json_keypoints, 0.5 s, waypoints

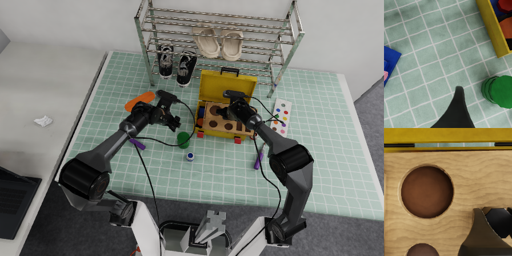R 438 -94 100, 44 -2 -90, -4 -100 0, 26. L 342 164 166, 46 -19 -87, -38 -92 0, 61. Camera -117 40 910, 50 3 -87, 11 -99 3
{"right": {"points": [384.5, -91.4, 207.6, 438.7, -70.6, 100.0, 436.8, -116.5, 100.1]}, "left": {"points": [287.2, 186.8, 270.3, 326.6, 126.7, 165.9, 357.6, 202.1, 166.0]}}

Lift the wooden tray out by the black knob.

{"right": {"points": [295.8, -278.8, 221.0, 354.1, -274.4, 115.7, 353.1, -294.4, 116.2]}, "left": {"points": [287.2, 186.9, 270.3, 326.8, 127.4, 165.9, 357.3, 201.6, 166.1]}}
